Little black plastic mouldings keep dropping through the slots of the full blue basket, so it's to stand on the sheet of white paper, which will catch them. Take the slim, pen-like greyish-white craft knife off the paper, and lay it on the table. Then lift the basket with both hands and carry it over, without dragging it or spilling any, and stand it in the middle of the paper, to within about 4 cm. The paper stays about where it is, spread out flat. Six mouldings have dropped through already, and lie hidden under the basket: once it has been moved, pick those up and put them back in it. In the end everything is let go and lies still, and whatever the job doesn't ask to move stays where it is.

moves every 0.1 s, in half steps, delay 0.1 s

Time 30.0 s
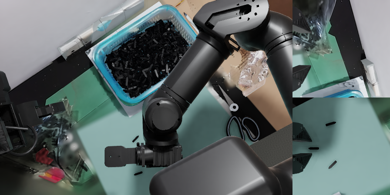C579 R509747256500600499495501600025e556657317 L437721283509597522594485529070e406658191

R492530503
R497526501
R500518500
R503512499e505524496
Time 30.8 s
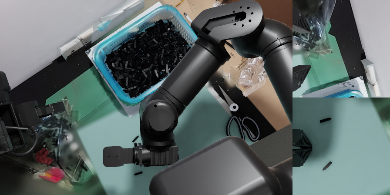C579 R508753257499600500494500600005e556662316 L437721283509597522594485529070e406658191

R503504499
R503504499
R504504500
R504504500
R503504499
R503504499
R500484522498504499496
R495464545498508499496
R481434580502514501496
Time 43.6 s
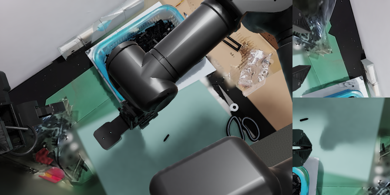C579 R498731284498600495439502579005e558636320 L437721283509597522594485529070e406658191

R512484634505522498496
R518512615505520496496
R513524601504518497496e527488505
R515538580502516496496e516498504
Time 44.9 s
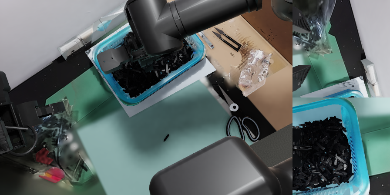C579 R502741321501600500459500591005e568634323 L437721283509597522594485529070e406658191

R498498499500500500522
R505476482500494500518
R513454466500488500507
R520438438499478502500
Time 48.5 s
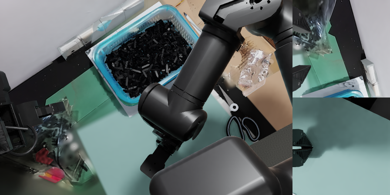C579 R520751269501600499419501559005e559641320 L437721283509597522594485529070e406658191

R489440569502516501496
R491424588502520501496
R485416600503520504496
R486418603503520504496
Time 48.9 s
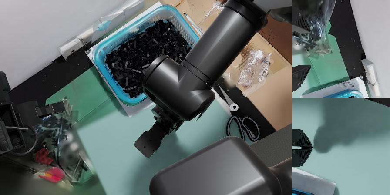C579 R518738284501600498427502568005e569631323 L437721283509597522594485529070e406658191

R485436612504522502496
R485454621504524502496
R488484620502524501496
R491508619502524501496
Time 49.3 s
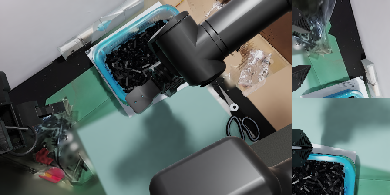C579 R515728306500600499438500578005e580624323 L437721283509597522594485529070e406658191

R497536593501522498496
R499552567501518498496
R503558538498514499496e496546507
R503556524498510499496e496548507
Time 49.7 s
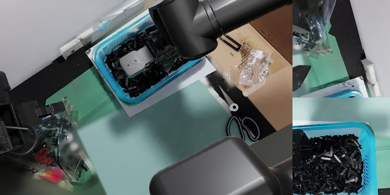C579 R514736322500600500449500586005e582627324 L437721283509597522594485529070e406658191

R502536510498506499496
R500514500
hold
hold
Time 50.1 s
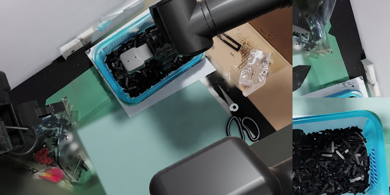C579 R514740323500600499451501587005e582632324 L437721283509597522594485529070e406658191

hold
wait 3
R500498500500500500522
R500498500500500500522
R500468500500500500518
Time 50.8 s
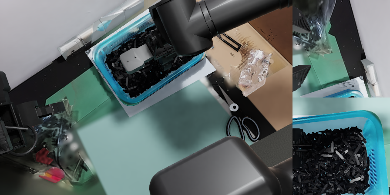C579 R514741323500600499451501587019e582630324 L437721283509597522594485529070e406658191

R503438499500500500507
R515412480504508502529
R533404458504518502527
R531420453502516501538
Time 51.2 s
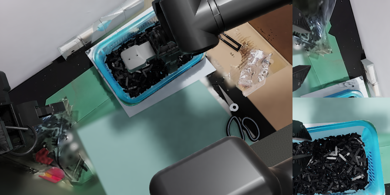C579 R519726317501600500457501590045e585626324 L437721283509597522594485529070e406658191

R525444464501512503525
R515472480501506503516
R504490497502502501506e505482496
Re497484496
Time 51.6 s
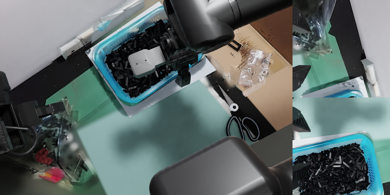C579 R522719312500600500462500592070e589623323 L437721283509597522594485529070e406658191

hold
hold
hold
hold
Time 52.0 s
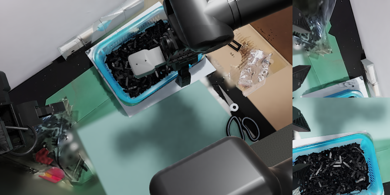C579 R522719313500600501462500592070e588622323 L437721283509597522594485529070e406658191

hold
hold
hold
hold
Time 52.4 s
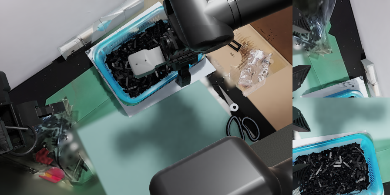C579 R522719313500600501462500592070e588622323 L437721283509597522594485529070e406658191

hold
hold
hold
hold
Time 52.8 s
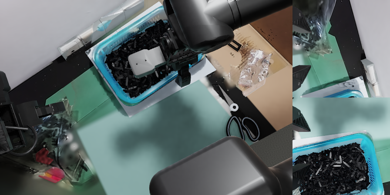C579 R522719313500600501462500592070e588622323 L437721283509597522594485529070e406658191

hold
hold
hold
hold
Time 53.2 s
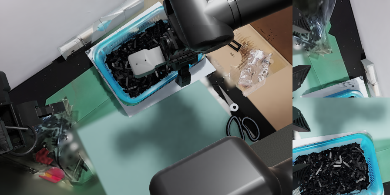C579 R522719313500600501462500592070e588622323 L437721283509597522594485529070e406658191

done
